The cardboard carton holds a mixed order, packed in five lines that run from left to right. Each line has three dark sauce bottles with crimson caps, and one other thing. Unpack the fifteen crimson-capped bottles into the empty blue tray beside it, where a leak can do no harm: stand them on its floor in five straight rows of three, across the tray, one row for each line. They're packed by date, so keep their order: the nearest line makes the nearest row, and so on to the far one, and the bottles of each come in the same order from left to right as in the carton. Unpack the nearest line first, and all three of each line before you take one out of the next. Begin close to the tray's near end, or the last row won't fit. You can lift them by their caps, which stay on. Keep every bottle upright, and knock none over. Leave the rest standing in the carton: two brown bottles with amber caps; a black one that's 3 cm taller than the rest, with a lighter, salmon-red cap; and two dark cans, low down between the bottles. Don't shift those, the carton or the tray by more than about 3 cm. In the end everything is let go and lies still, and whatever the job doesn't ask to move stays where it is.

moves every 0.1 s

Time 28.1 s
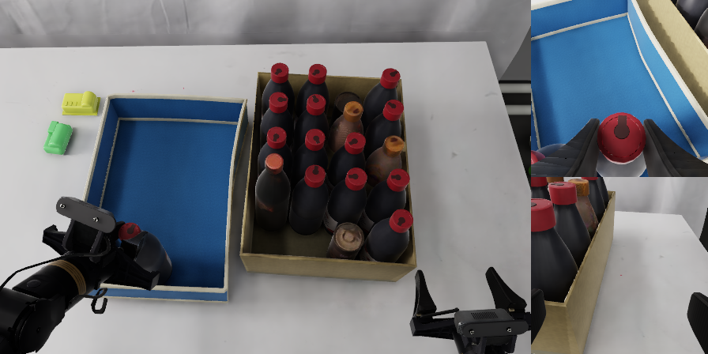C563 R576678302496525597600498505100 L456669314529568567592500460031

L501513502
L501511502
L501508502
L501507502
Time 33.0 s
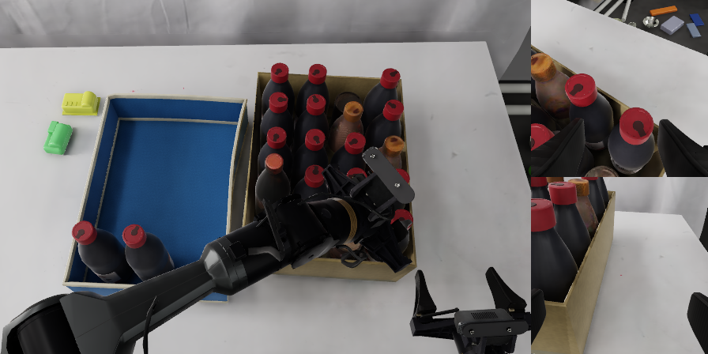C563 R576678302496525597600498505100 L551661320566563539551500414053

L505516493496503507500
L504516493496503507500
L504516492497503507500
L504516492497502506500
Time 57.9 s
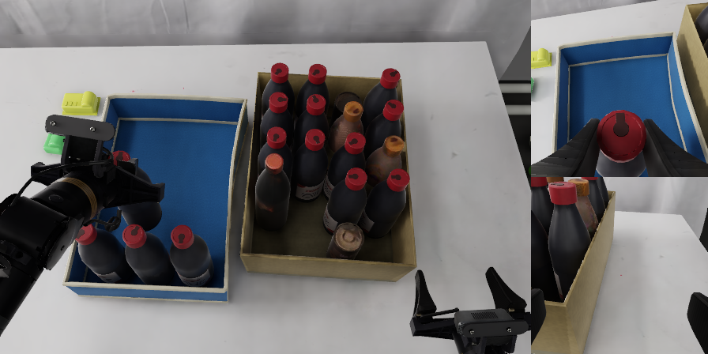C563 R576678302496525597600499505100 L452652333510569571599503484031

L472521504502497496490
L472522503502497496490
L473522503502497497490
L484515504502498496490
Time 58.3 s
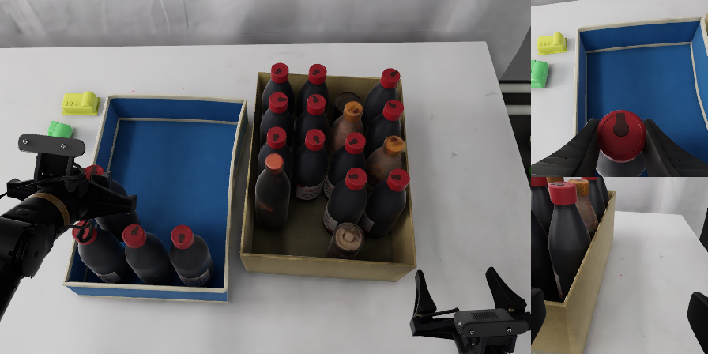C563 R576678302496525597600499505100 L441660331507570571599503487031

L490515505503498496490
L493515506503498496490
L493516505503498496490
L495512505503498496490
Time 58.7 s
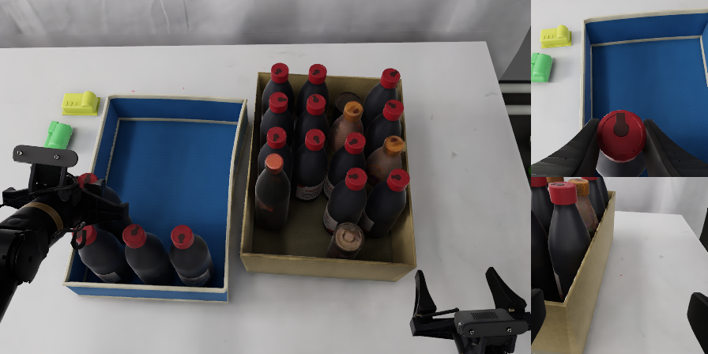C563 R576678302496525597600499505100 L438666331507570571599503487031

L498511505502498496490
L501509506502498496490
L502509506502498496490
L502510506502498496490
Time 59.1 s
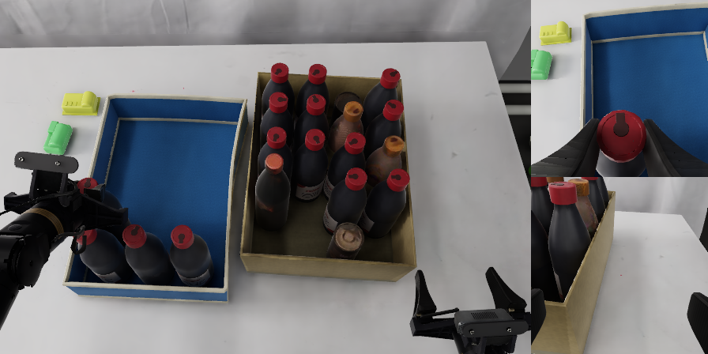C563 R576678302496525597600499505100 L437668331507570571599503487031

L502511506502498496490
L502511507502498496490
L502511507502498496490
L502508507501498496490
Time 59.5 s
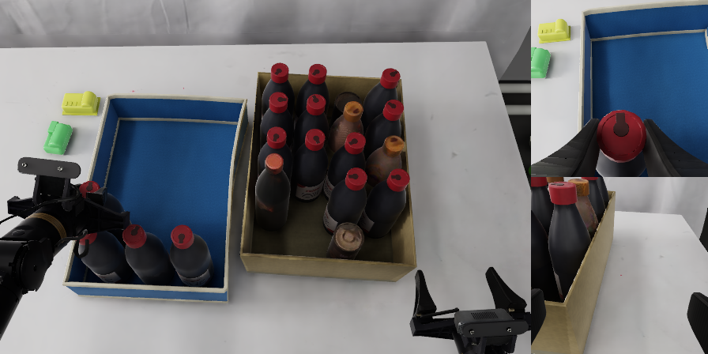C563 R576678302496525597600499505100 L437671331507569572599503487031

L502505507501498496490
L502503506501498496490
L502503506501498496490
L502503506501498496490
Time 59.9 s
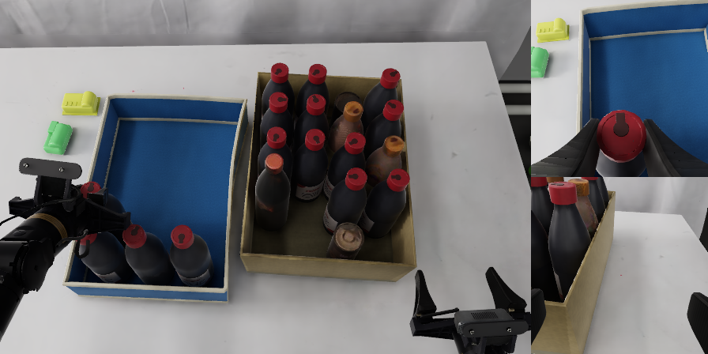C563 R576678302496525597600499505100 L438671331508569572599502487031

L501503506501498496490
L501502505501498497490
L500501503
L500501502
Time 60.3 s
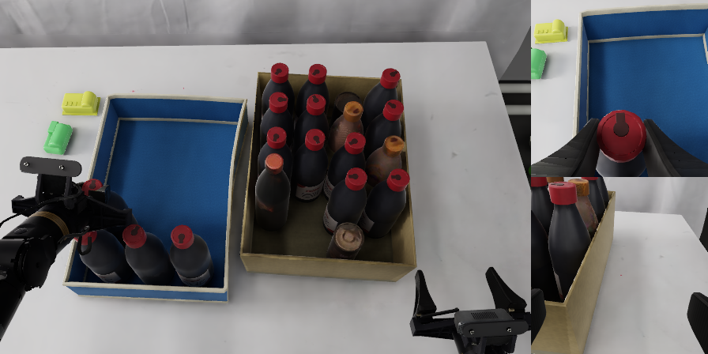C563 R576678302496525597600499505100 L438672332509568573599500488031

hold
hold
hold
hold
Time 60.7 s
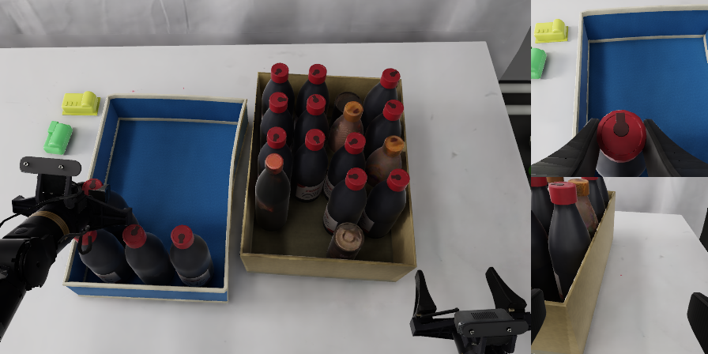C563 R576678302496525597600499505100 L438672332508568573599500489031

L500500500500500500524
L500499500500500500524
L501490497500500500519
L502487489497501501500
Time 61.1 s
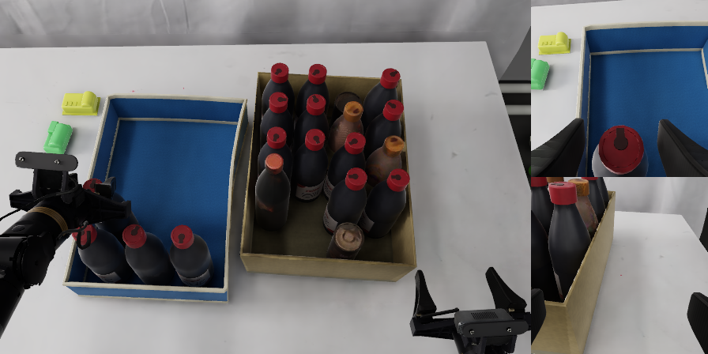C563 R576678302496525597600499505100 L438667334508564576599499490053

L512485486495504501500
L523487486494507501500
L533493488493509501500
L537499489493510502500
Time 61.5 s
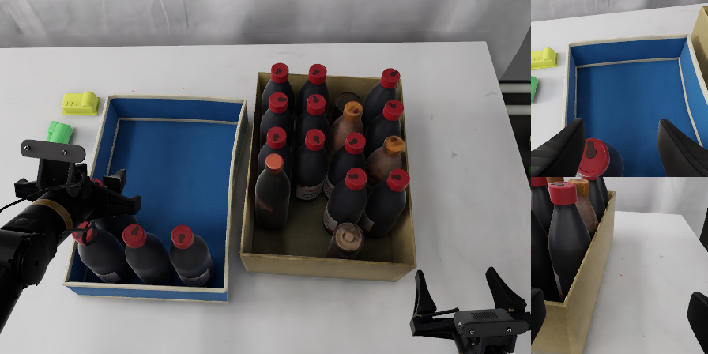C563 R576678302496525597600499505100 L446659333515563577598499482053

L539503490493510502500
L538508492493509503500
L538512493492509503500
L538512494493509504500
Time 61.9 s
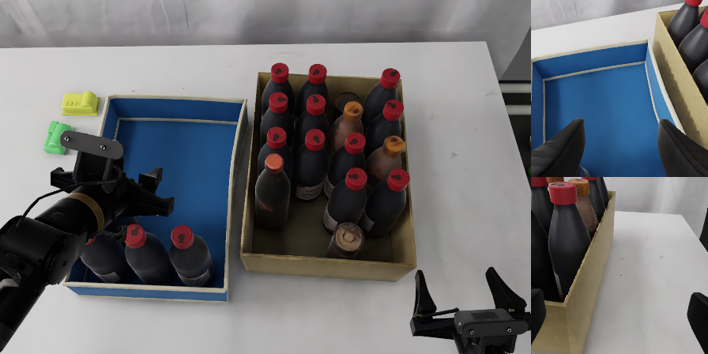C563 R576678302496525597600499505100 L461656333524562574596498471053

L537512494493509504500
L537512495493509504500
L536512495493509505500
L536512495494509505500
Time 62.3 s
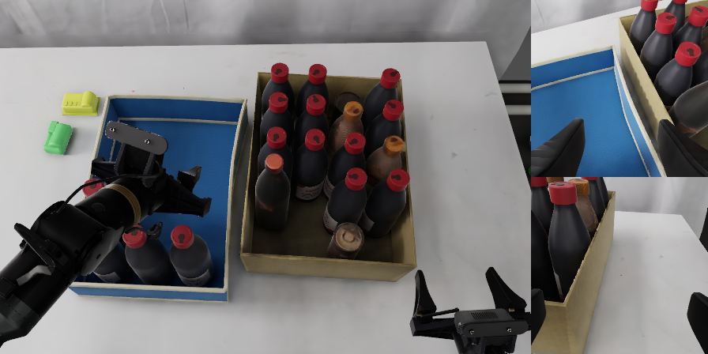C563 R576678302496525597600499505100 L475654334532563571592498460053

L536512495494509505500
L536513495494508505500
L536513495494508506500
L536513495495508506500
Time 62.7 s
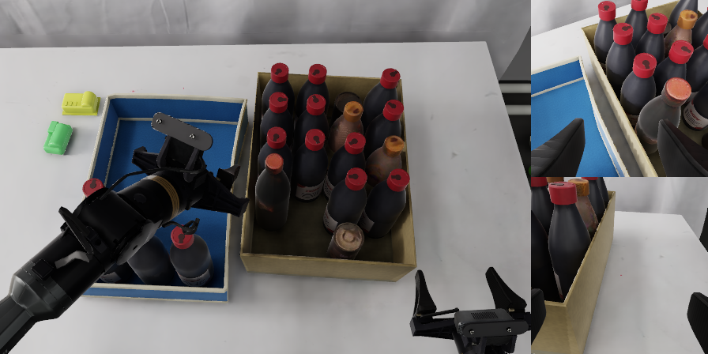C563 R576678302496525597600499505100 L489653335540563567587498451053

L535513495495509506500
L535512496495509506500
L535513496495509506500
L536514495495509506500
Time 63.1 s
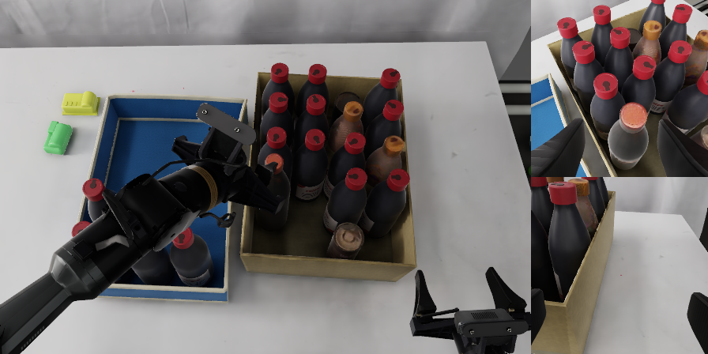C563 R576678302496525597600499505100 L503651336546563563582498442053

L537516494495509506500
L537517494495509506500
L536520494495509506500
L536522495495509507500
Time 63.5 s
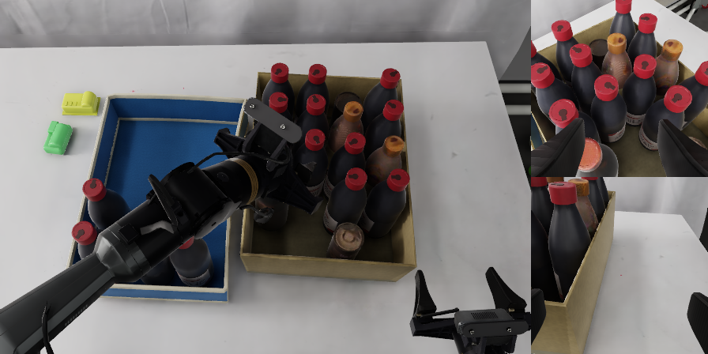C563 R576678302496525597600499505100 L517651336552563558575499434053

L535526495495509507500
L533529494495509507500
L521527494495507506500
L518526494496506506500
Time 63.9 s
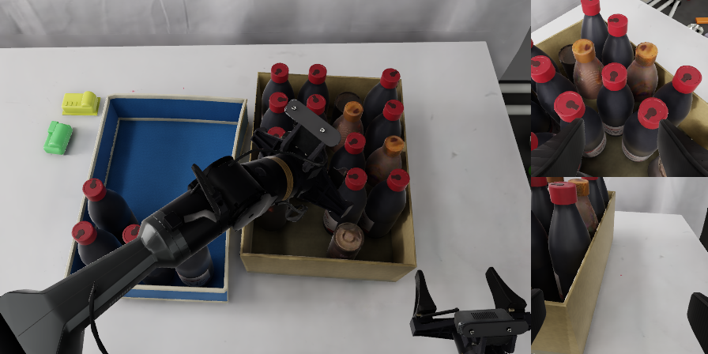C563 R576678302496525597600499505100 L528656337555564553570499428053

L517524494497506505500
L518522495497506505500
L514520495497505505500
L511519495497504504500
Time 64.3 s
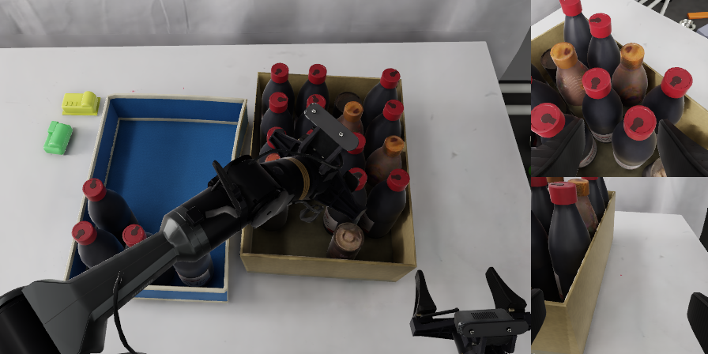C563 R576678302496525597600499505100 L534659337557565550566500425053

L509518495497504504500
L508518495497504504500
L508517495497503504500
L507517495497503504500
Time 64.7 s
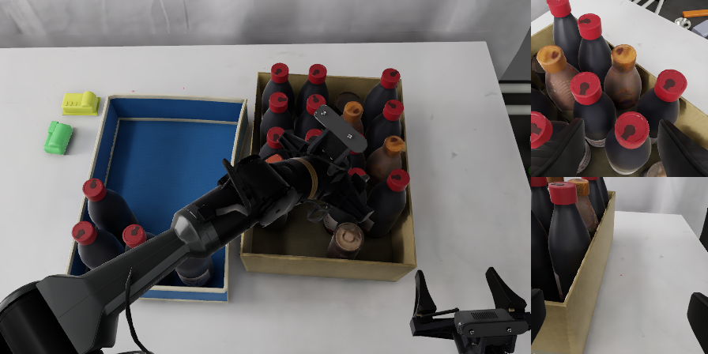C563 R576678302496525597600499505100 L537660337559565548564500423053

L507517495497503504500
L506517495497503504500
L503516495497502504500
L501514495497502504500
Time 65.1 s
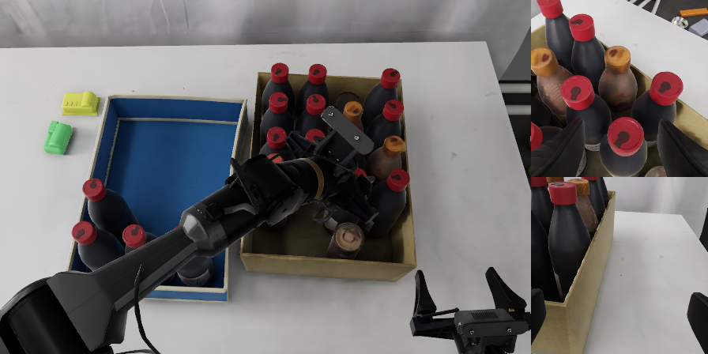C563 R576678302496525597600499505100 L539661337559565547563499422053

L499513495497502504500
L499513495498501504500
L498513495497501504500
L498513496497501505500
